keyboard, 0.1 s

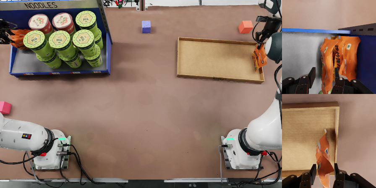R 741 928 645, -5 83 -56, 99 -2 -10, 40. L -741 814 644, 0 97 25, -5 -25 97, 42. Camera 1034, -1 94 35, 100 1 0

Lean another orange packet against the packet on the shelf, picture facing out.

R> x1 L> f7 s5 i2
